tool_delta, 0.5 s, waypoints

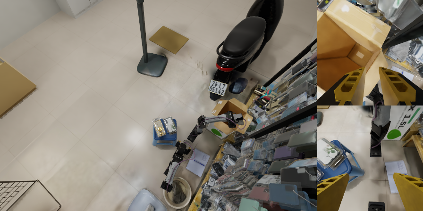R 257 1594 296, 40 69 60, 83 0 -56, 94. L 737 1495 478, 48 88 -5, -9 -1 -100, 28. Camera 1801, 0 91 42, 100 0 0

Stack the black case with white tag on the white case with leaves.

R489619517443493556499 L500500500500500500501
